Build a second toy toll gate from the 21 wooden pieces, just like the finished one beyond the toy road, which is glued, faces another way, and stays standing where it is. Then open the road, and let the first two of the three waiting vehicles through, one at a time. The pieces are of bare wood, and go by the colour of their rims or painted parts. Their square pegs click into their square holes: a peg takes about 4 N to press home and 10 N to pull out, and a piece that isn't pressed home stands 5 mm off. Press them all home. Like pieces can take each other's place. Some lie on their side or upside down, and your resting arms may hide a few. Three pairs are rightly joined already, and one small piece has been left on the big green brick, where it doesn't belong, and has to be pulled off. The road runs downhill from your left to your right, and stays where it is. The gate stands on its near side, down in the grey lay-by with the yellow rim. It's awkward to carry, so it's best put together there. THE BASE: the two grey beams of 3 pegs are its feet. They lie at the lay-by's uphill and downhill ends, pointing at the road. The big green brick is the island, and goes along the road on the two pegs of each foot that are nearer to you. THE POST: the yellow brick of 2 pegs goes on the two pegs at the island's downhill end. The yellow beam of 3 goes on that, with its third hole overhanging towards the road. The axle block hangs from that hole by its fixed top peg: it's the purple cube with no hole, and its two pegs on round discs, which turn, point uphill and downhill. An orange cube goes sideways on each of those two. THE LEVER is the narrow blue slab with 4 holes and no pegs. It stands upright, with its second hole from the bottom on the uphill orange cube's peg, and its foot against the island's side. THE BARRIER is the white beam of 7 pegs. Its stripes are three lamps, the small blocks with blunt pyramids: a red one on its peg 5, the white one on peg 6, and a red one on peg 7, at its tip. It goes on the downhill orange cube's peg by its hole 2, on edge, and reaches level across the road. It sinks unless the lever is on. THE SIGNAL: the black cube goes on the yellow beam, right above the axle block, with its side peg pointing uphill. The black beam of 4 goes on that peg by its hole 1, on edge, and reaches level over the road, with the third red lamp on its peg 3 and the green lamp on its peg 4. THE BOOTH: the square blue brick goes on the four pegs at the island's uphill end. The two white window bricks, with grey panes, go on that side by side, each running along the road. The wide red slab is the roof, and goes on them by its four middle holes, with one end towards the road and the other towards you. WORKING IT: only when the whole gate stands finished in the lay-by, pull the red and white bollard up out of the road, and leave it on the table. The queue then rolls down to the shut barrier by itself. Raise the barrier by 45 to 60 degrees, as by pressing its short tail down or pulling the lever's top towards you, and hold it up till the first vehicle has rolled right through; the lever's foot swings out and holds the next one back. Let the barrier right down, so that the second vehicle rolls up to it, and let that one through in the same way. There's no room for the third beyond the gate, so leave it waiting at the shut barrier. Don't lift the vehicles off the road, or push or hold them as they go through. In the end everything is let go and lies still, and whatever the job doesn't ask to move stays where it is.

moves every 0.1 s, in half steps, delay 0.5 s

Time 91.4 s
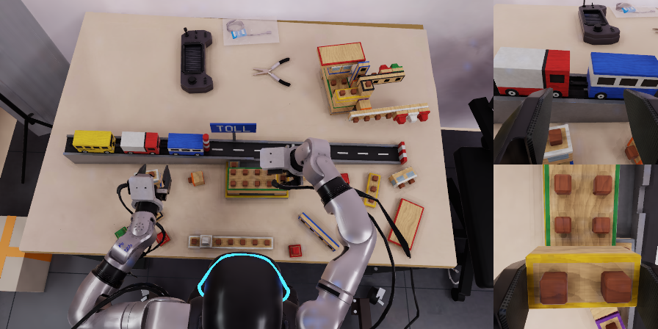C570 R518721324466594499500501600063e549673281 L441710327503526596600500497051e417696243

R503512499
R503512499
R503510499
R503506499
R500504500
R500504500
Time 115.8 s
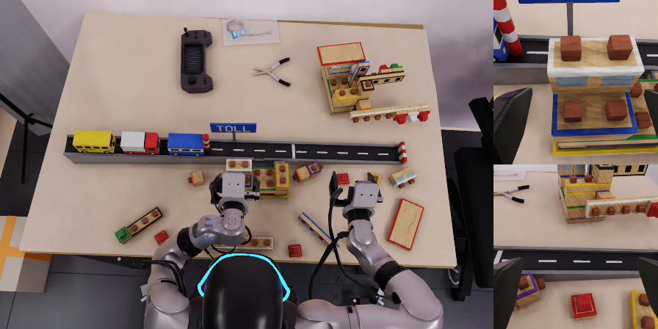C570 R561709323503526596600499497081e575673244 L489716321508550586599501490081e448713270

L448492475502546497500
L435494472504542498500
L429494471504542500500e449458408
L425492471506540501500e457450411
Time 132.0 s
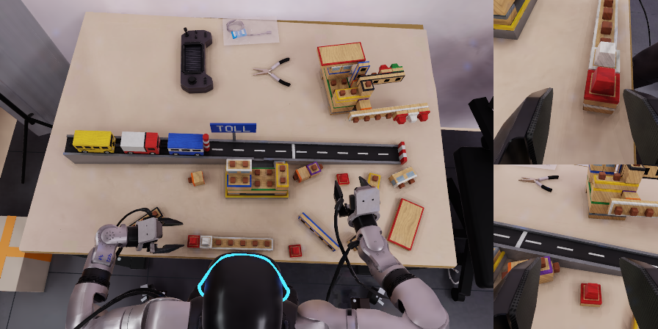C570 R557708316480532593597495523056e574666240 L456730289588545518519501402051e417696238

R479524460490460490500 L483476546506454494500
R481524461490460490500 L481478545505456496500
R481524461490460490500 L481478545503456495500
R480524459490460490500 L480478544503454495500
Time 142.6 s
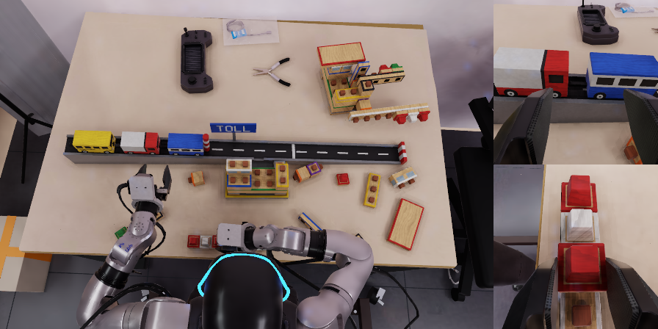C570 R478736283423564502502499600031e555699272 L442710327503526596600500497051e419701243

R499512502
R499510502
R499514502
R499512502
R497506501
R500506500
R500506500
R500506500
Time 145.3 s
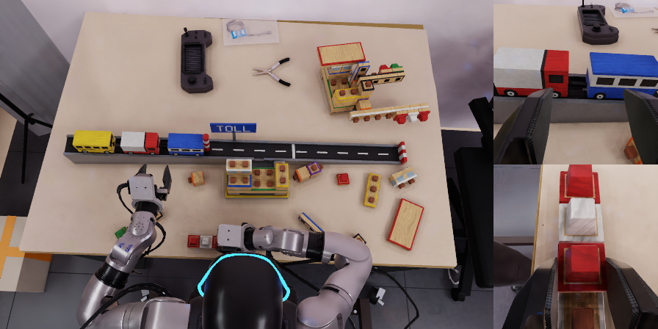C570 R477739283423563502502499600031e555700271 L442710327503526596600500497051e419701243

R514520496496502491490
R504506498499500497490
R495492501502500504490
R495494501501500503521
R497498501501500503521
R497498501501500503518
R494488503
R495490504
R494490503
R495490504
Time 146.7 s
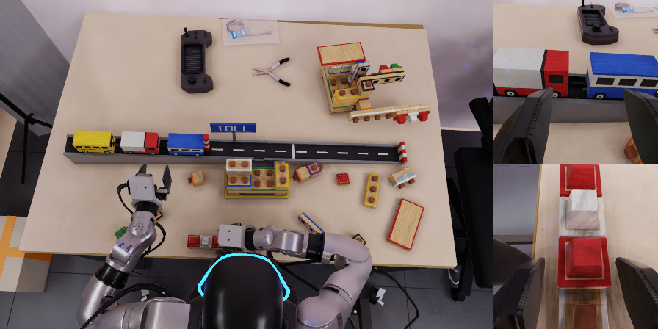C570 R478740283423564503503499600051e555701271 L442710327503526596600500497051e419701243

hold
hold
hold
R520476505500504500500
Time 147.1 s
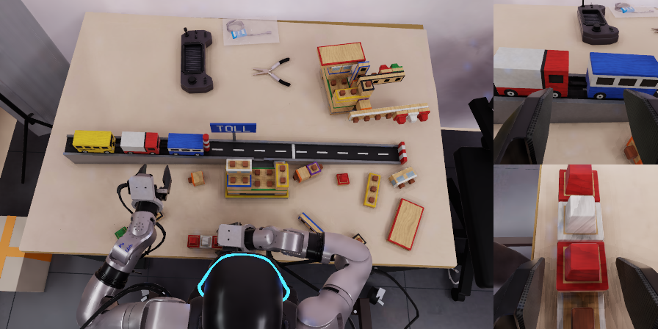C570 R477740284422563503503499600051e555701271 L442710327503526596600500497051e419701243

R540452511502510501500
R563436518501520503500
R573432521500528504500
R576448528499532506500
R571466529499534506500
R545478521500526507500
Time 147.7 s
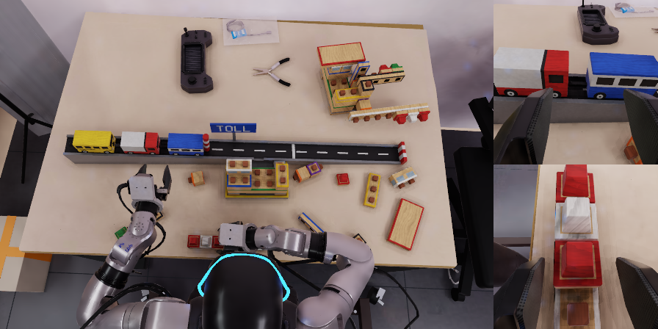C570 R481736285423563506505497600051e558698269 L442710327503526596600500497051e419701243

R547486527501528505500
R557492533501532505500
R550498529500526504500
R551498532501528505500
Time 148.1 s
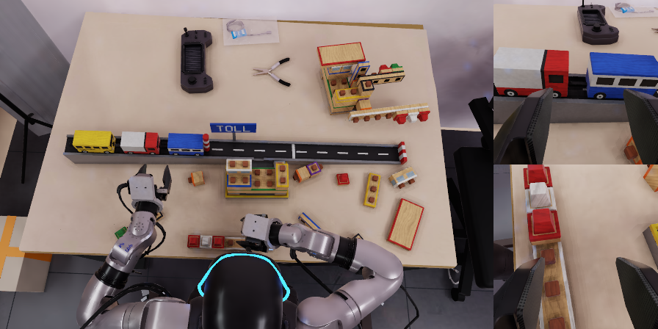C570 R495727290425562521524496597051e568689262 L442710327503526596600500497051e419701243

R560500537501532505500
R557504530501528503500
R555500534502528504500
R564502537502534504500
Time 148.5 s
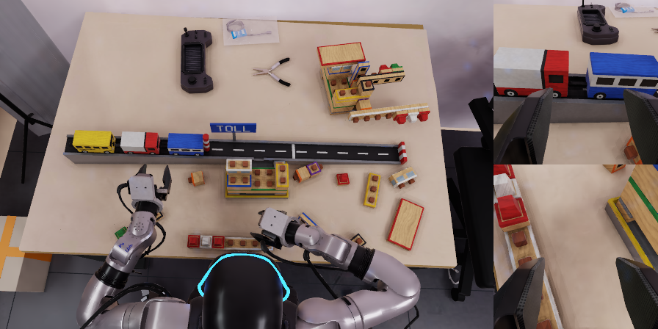C570 R505725295428560534540496592051e573685254 L442710327503526596600500497051e419701243

R558504531501530503500
R560502532501530503500
R569504537501534503500
R561506530501530503500e503498483
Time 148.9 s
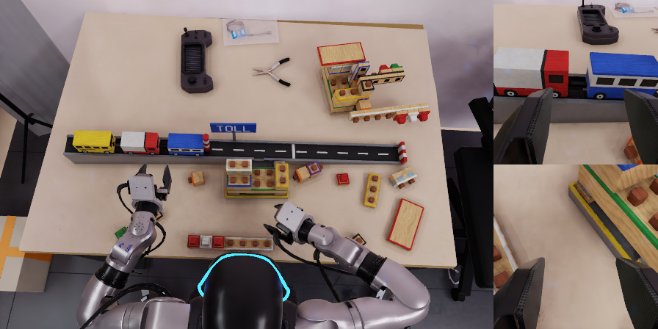C570 R513725300432558546553496584051e574682249 L442710327503526596600500497051e419701243

R563504531501530503500
R570502538503534502500
R561498535502530501500
R566504533502532501500
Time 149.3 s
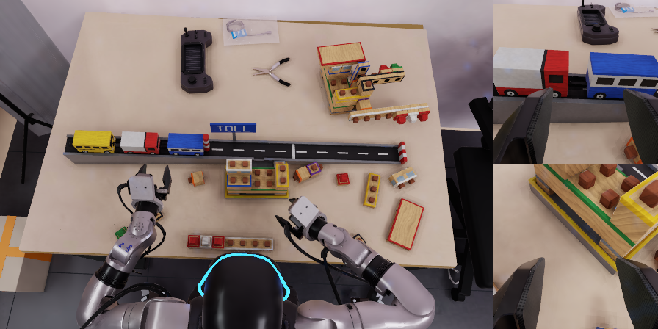C570 R523726305441556558568496573051e575680246 L442710327503526596600500497051e419701243

R575508534502536501500
R566508529502530501500
R568510530502530501500
R573514533501534503500
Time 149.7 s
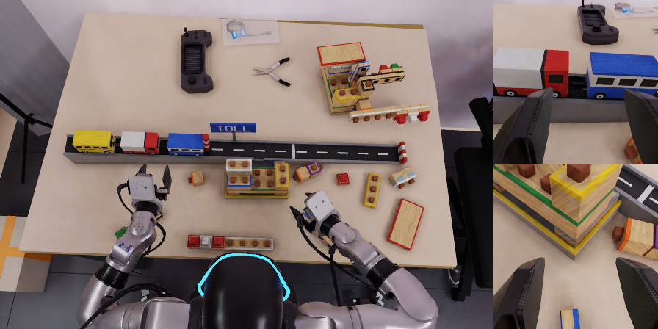C570 R533726310450554568579497561051e576680244 L442710327503526596600500497051e419701243

R565514528499530502500
R567516527500530500500
R566518526500530500500
R567518527502530501500
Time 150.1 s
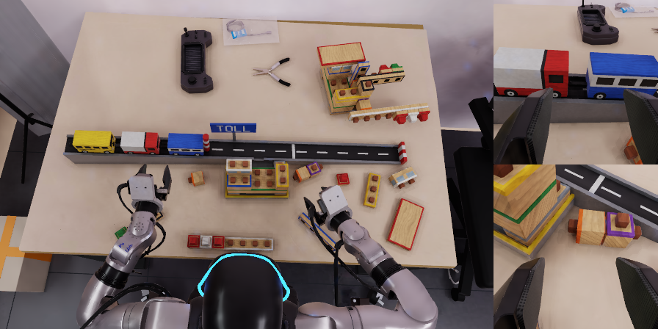C570 R542727315461553575588498548051e576680244 L442710327503526596600500497051e419701243

R549510519501522498500
R542508515501518498500
R539508513501516498500
R540512511500516500500
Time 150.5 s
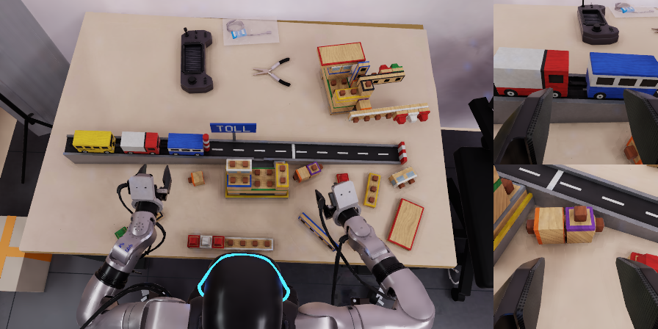C570 R552730320473552581595499532051e575683245 L442710327503526596600500497051e419701243

R538510510500516500500
R532506509500514500500
R530506508501512498500
R528506507499510497500
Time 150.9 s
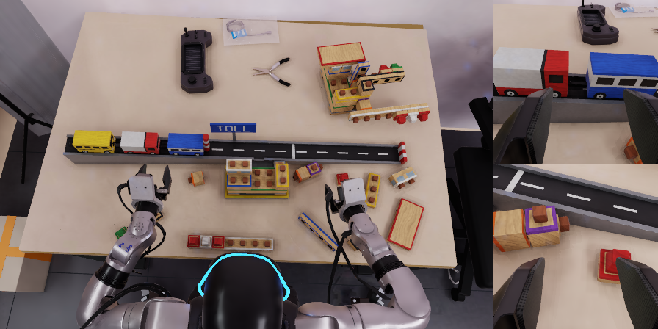C570 R557732323481551584598500522051e575686246 L442710327503526596600500497051e419701243

R528506507499510497500
R527506506499510497500
R521506503498508499500
R518504501498506499500
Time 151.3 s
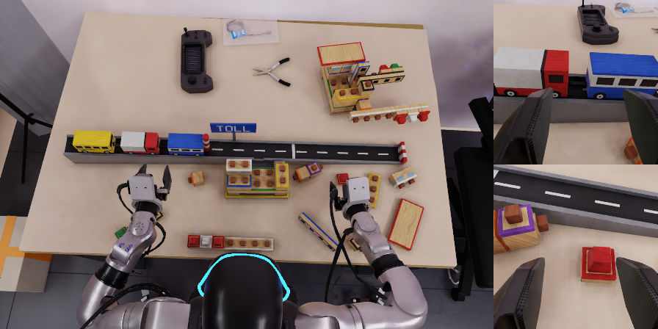C570 R561733325486551585599500516051e575688246 L442710327503526596600500497051e419701243

R514502499
R513502498
R510502499
R511502497
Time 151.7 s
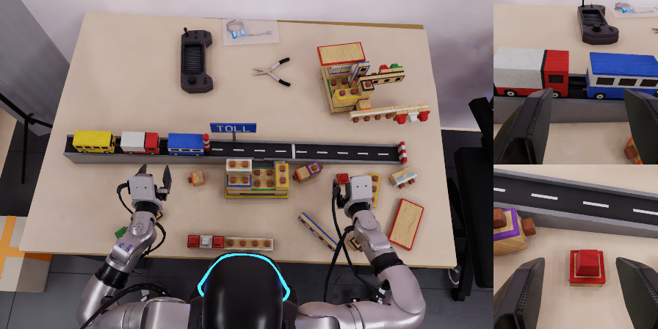C570 R564734326489550586599500512051e574689247 L442710327503526596600500497051e419701243

R510502499
R507500500
R507500500
hold
hold
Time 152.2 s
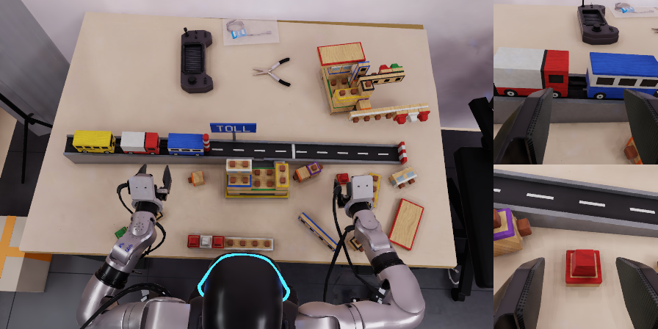C570 R564734326490551586599500511051e574689247 L442710327503526596600500497051e419701243

hold
hold
R498514511
R496526519
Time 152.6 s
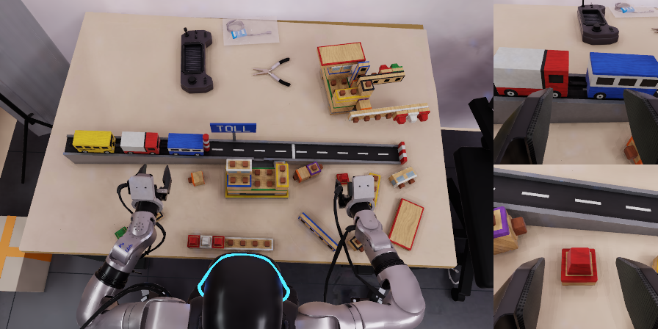C570 R565734326491551586599500510051e574689248 L442710327503526596600500497051e419701243

R497530521
R497528514
R499522513
R497518512
R496516511
R497516510
R495512509
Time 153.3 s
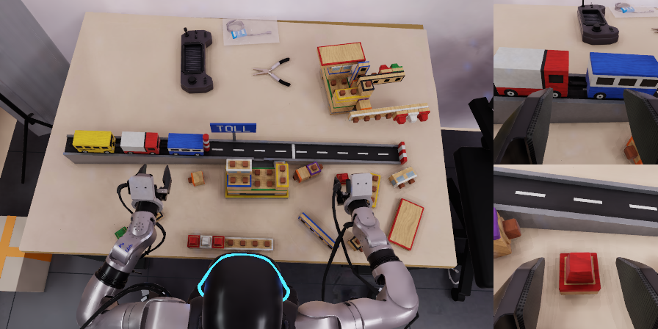C570 R565738329492551586600501509051e572693250 L442710327503526596600500497051e419701243

R495510509
R492510509
R493508508
R494504506
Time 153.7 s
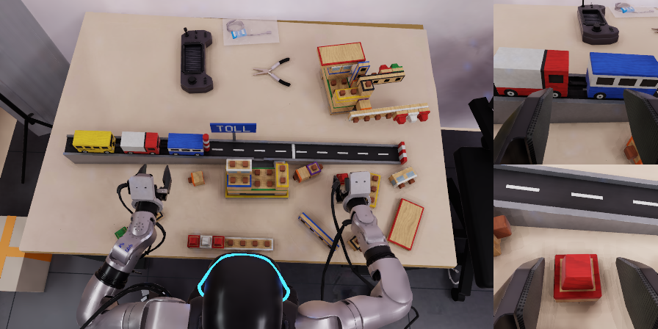C570 R565741331492551586600501509051e571695252 L442710327503526596600500497051e419701243

R494500503503498499460
R491500504502496501460
R492500502502496501463
R493502500500498500469
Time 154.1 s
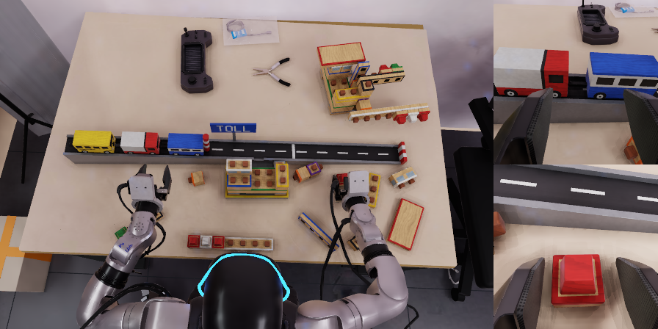C570 R565743332493551585600500508051e570697253 L442710327503526596600500497051e419701243

R493502500500498500470
R493502500500498500470
R495500501
hold
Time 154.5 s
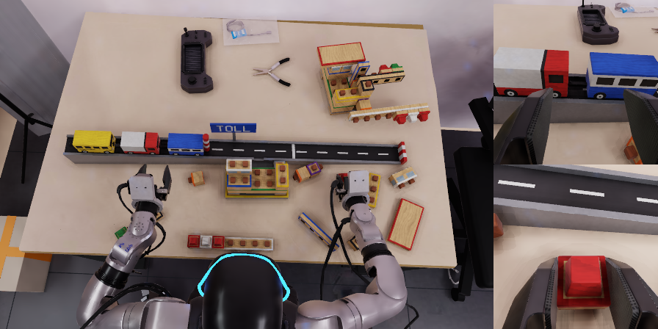C570 R566743333492551586600500509031e570697253 L442710327503526596600500497051e419701243

hold
hold
R486474480500496500490
R472448461500492500490
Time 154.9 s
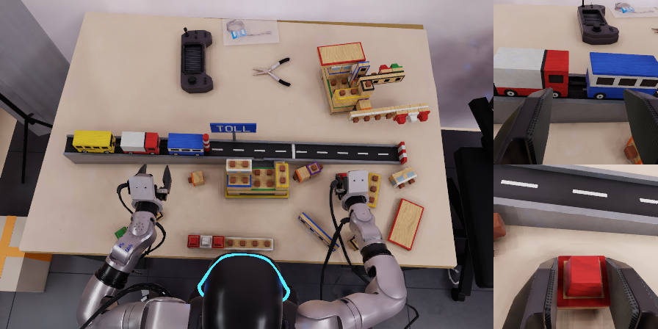C570 R565743333492550586600500509031e570696253 L442710327503526596600500497051e419701243

R442432444501484503490
R420426443502476504490
R414440448502474504490
R414454457502476504490
R420466463502478504490
R453478478503486502490
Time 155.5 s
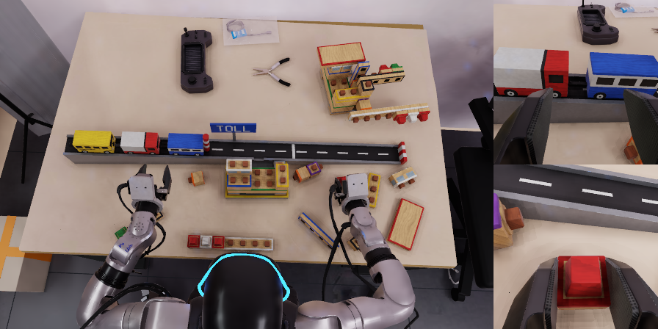C570 R561737327488552585599498515031e573691249 L442710327503526596600500497051e419701243

R452486479502486501490
R443488479502484501490
R426488472501476498490
R452492479501484498490
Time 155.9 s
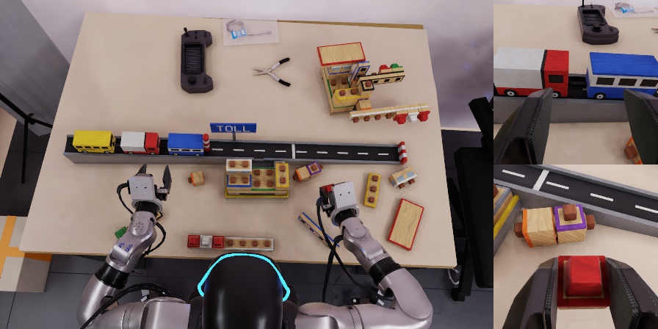C570 R547728318474551582595500530031e575684245 L442710327503526596600500497051e419701243

R448498482501482498490
R438502480500480500490
R422502479500476500490
R450504483499484497490
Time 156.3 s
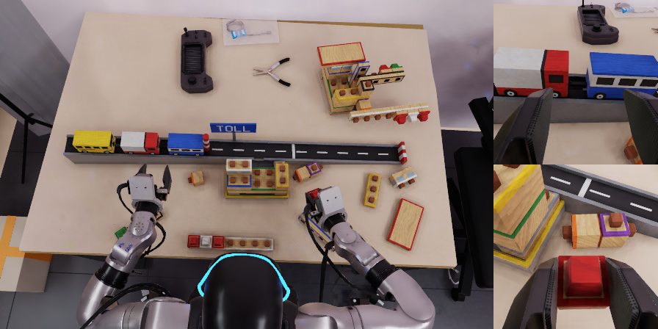C570 R536726314465550579592501540031e575683244 L442710327503526596600500497051e419701243

R450504483499484497490
R439504481499480497490
R421502478501474498490
R452506484499484497490
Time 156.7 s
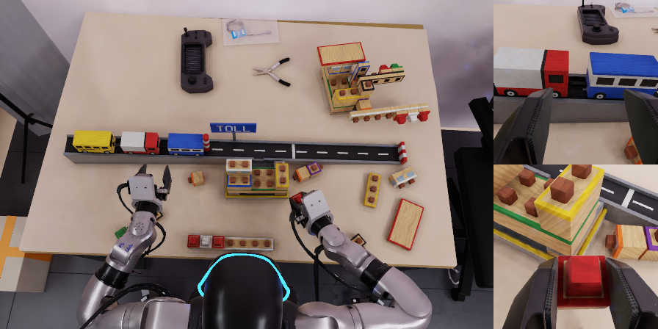C570 R525725311455549574586501552031e575685247 L442710327503526596600500497051e419701243

R453508482499484497490
R442506481499480497490
R419502477500474500490
R452506484499484497490e478530522
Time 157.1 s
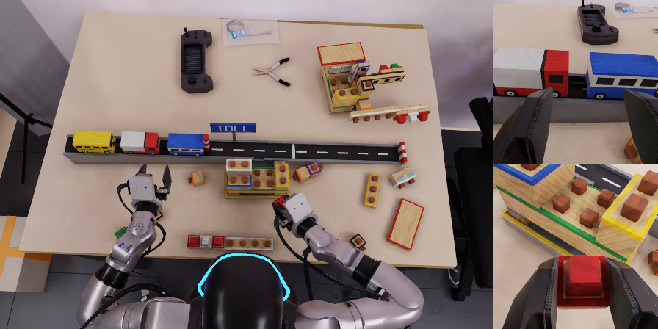C570 R513725308446549568578500562031e573690251 L442710327503526596600500497051e419701243

R453506482499484497490e476530521
R443504483499480497490
R421498480501474498490
R452506487499484497490
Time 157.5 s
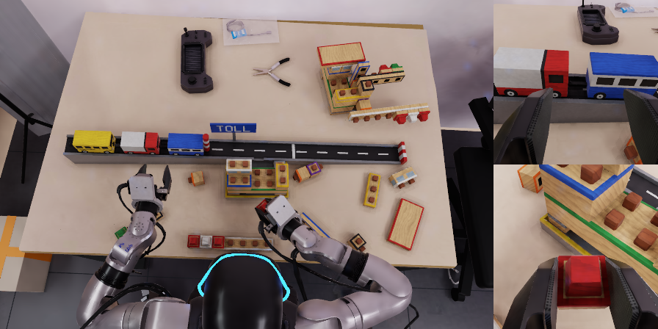C570 R502725305438549561570500571031e569694256 L442710327503526596600500497051e419701243

R454512488499486497490
R442512488501482498490
R421510485501474498490
R454510492499484497490
